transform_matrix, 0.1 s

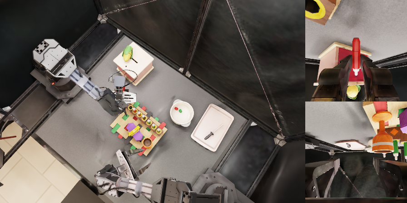R -55 -118 121, 78 -37 -51, 41 91 -2, 59. L 138 180 68, 56 42 -71, -58 82 2, 13. Camera -63 -174 1107, 22 18 -96, 61 -79 -1
right matrix: -0.470 0.413 0.780 -0.055 0.191 0.910 -0.367 -0.118 -0.862 -0.023 -0.507 0.121; gripper: 0.059
left matrix: -0.592 -0.575 0.565 0.138 -0.398 0.818 0.415 0.180 -0.701 0.021 -0.713 0.068; gripper: 0.013

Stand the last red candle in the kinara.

right matrix: -0.468 0.414 0.781 -0.055 0.193 0.910 -0.367 -0.119 -0.863 -0.021 -0.505 0.121; gripper: 0.060
left matrix: -0.429 -0.311 0.848 0.130 -0.140 0.950 0.277 0.186 -0.892 0.000 -0.451 0.094; gripper: 0.000
